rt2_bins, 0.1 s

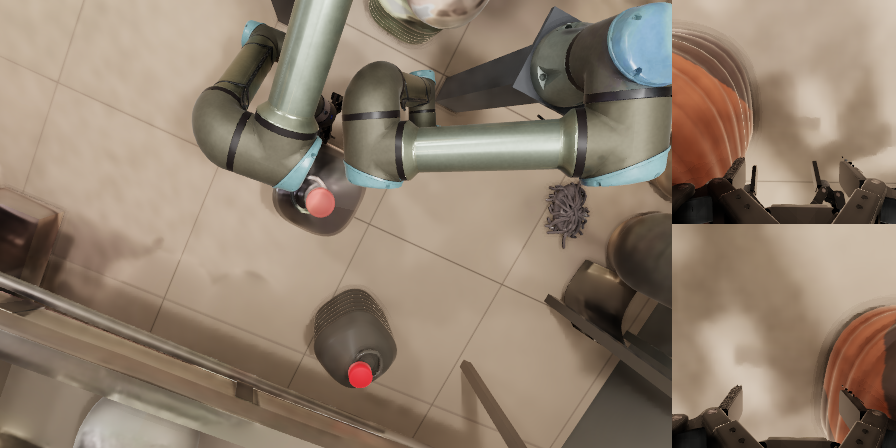R -279 -55 111, -8 22 -97, -100 -2 7, 88. L -270 28 190, -2 -44 -90, 100 -1 -2, 87. Camera -314 85 1531, -18 -14 -97, 43 -90 5

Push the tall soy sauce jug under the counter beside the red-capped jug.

0 127 127 129 127 128 128 0 126 128 129 128 130 127 2
